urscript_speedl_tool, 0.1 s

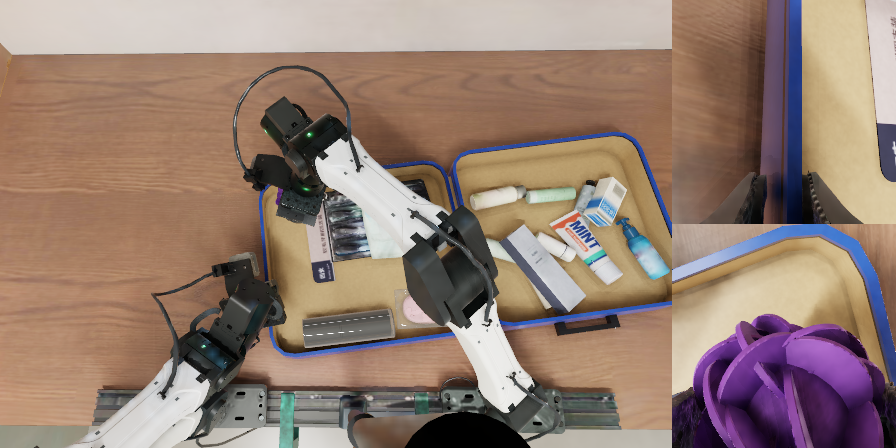R -82 812 344, -22 97 5, 22 0 98, 78. L -142 870 189, 16 75 64, 94 -32 13, 15. Camera 914, -2 94 34, 100 2 0

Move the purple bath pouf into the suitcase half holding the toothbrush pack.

speedl(in_tool([-0.032, -0.003, 0.092, 0.04, -0.08, 0.02]), a=5) # right
rq_move(63) # right
speedl(in_tool([0.000, 0.000, 0.000, 0.00, 0.00, 0.00]), a=5) # left
rq_move(235) # left
